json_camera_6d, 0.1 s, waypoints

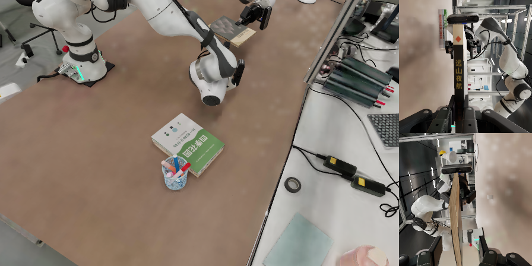R 126 -390 1124, 24 -76 60, -10 60 80, 55. L 194 -547 1228, -61 63 -48, 6 -56 -82, 13. Camera 848, 7 -58 -81
{"right": {"position": [0.126, -0.390, 1.124], "rotation": [0.966, 0.249, -0.069, -0.097, 0.597, 0.796], "gripper": 0.055}, "left": {"position": [0.194, -0.547, 1.228], "rotation": [0.789, 0.532, -0.307, 0.061, -0.565, -0.823], "gripper": 0.013}}

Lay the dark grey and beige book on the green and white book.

{"right": {"position": [0.132, -0.391, 1.115], "rotation": [0.966, 0.245, -0.083, -0.080, 0.587, 0.806], "gripper": 0.054}, "left": {"position": [0.206, -0.540, 1.224], "rotation": [0.802, 0.515, -0.302, 0.062, -0.575, -0.815], "gripper": 0.000}}
